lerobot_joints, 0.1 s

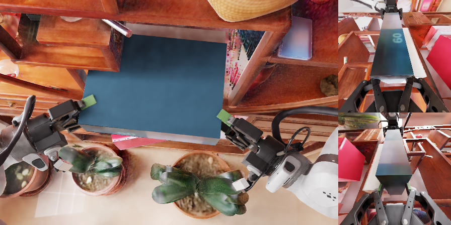R joints -61 39 41 -159 101 113 78, 374 -119 512, 53 85 -1, 0 1 100, 70. L joints 65 34 -36 -158 -90 110 -82, 383 183 511, 54 -84 0, -1 0 -100, 71. Camera 164 -16 1291, 27 2 -96, 9 -100 0
{"right_j1.pos": -60.8, "right_j2.pos": 38.7, "right_j3.pos": 41.0, "right_j4.pos": -159.4, "right_j5.pos": 100.6, "right_j6.pos": 113.1, "right_j7.pos": 78.2, "right_grip.pos": 77, "left_j1.pos": 65.2, "left_j2.pos": 34.1, "left_j3.pos": -35.9, "left_j4.pos": -157.5, "left_j5.pos": -90.2, "left_j6.pos": 109.6, "left_j7.pos": -82.1, "left_grip.pos": 78}

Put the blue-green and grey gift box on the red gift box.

{"right_j1.pos": -61.3, "right_j2.pos": 38.2, "right_j3.pos": 40.8, "right_j4.pos": -160.6, "right_j5.pos": 98.8, "right_j6.pos": 112.4, "right_j7.pos": 78.1, "right_grip.pos": 32, "left_j1.pos": 65.6, "left_j2.pos": 33.7, "left_j3.pos": -35.1, "left_j4.pos": -158.4, "left_j5.pos": -87.7, "left_j6.pos": 108.8, "left_j7.pos": -82.4, "left_grip.pos": 35}
